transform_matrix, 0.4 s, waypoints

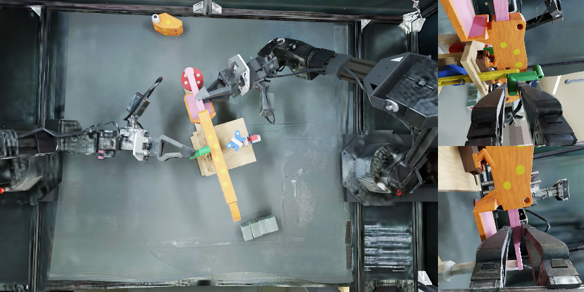R 152 12 167, -55 84 3, 14 6 99, 13. L 32 31 171, -6 -100 2, -3 3 100, 12. Camera 10 10 846, 5 -6 -100, 1 -100 6
right matrix: -0.825 0.136 -0.549 0.152 -0.546 0.059 0.836 0.012 0.146 0.989 0.026 0.167; gripper: 0.013
left matrix: 0.998 -0.027 -0.058 0.032 -0.057 0.026 -0.998 0.031 0.029 0.999 0.024 0.171; gripper: 0.012

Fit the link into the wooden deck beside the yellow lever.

right matrix: -0.825 0.137 -0.549 0.152 -0.546 0.060 0.835 0.012 0.148 0.989 0.025 0.167; gripper: 0.000
left matrix: 0.998 -0.004 -0.058 0.032 -0.058 0.019 -0.998 0.028 0.005 1.000 0.018 0.171; gripper: 0.000
